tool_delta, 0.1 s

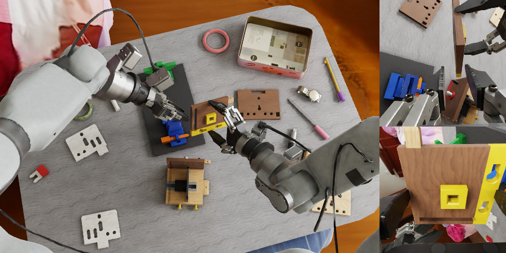R 48 1050 389, -63 39 67, 0 86 -51, 93. L -17 1022 380, 64 76 -6, 44 -44 -79, 24. Camera 1254, 0 95 33, 100 0 0

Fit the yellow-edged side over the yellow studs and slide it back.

R496499505501499498459 L500500500500500500501
